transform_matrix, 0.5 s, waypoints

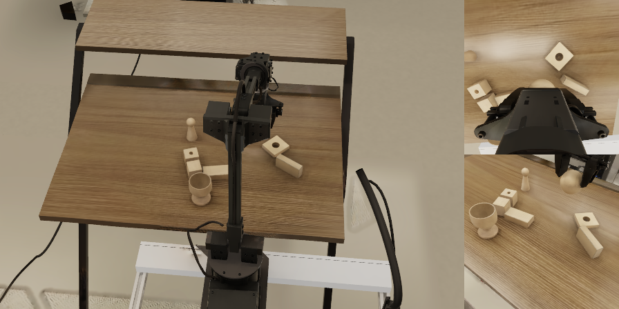R 315 -26 119, 1 0 -100, -9 -100 0, 40. Camera -663 -49 1091, 67 5 -74, 7 -100 -1
matrix: 0.995 -0.094 0.015 0.315 -0.094 -0.996 -0.004 -0.026 0.015 0.002 -1.000 0.119; gripper: 0.040

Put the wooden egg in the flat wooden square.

matrix: 0.980 -0.197 0.000 0.346 -0.197 -0.980 -0.003 -0.065 0.001 0.003 -1.000 0.087; gripper: 0.030
